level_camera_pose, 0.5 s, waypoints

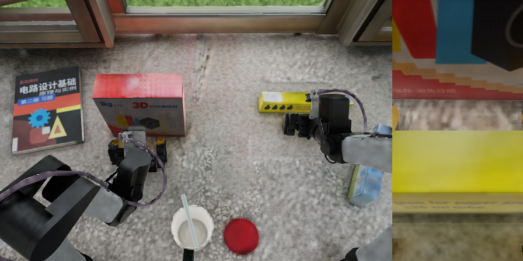R 320 787 424, 1 74 67, 100 0 -1, 94. L -155 775 350, -3 44 90, 100 2 2, 93. Camera 800, 0 90 44, 100 0 0
R580697356501574567600500499094 L461694337497544590600502502093

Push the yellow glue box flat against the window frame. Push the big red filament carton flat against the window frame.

R579692378500567574600500500094 L463692351500543590600501499094
